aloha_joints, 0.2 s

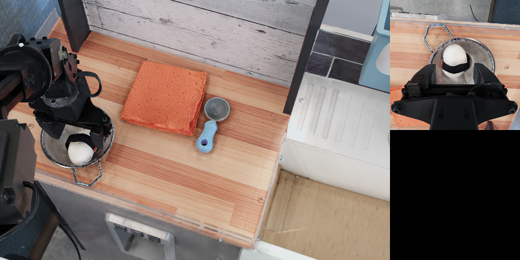R joints 24 4 35 0 48 19, 241 107 55, 1 -1 -100, -8 100 -1, 49. Camera 16 -131 608, 44 16 -88, 34 -94 0
[0.416, 0.068, 0.617, -0.001, 0.831, 0.340, 1.00]

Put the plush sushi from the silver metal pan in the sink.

[0.420, 0.107, 0.624, 0.007, 0.782, 0.346, 1.00]
